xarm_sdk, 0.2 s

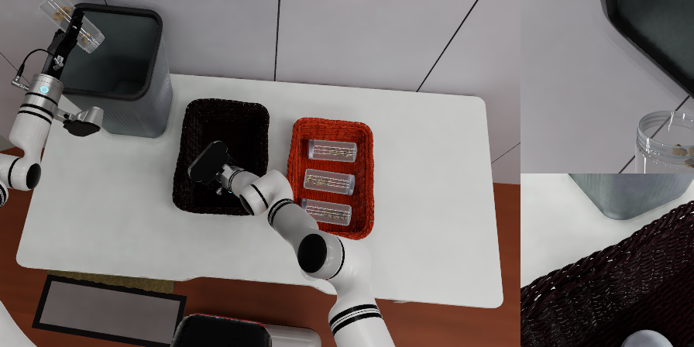R 477 106 50, 40 41 -82, 83 -54 14, 61. L 647 393 371, 100 -7 1, 6 73 -69, 51. Camera 111 -47 1110, 33 4 -94, 11 -99 0
right.set_servo_cartesian([476.8, 106.3, 50.3, 170.0, -33.6, 62.8])
right.set_gripper_position(838)
left.set_servo_cartesian([646.9, 393.4, 371.1, -89.5, 46.7, -93.7])
left.set_gripper_position(701)

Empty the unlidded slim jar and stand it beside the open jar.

right.set_servo_cartesian([476.8, 106.3, 50.3, 170.0, -33.7, 62.9])
right.set_gripper_position(850)
left.set_servo_cartesian([647.5, 394.0, 373.7, -87.9, 68.3, -91.9])
left.set_gripper_position(457)
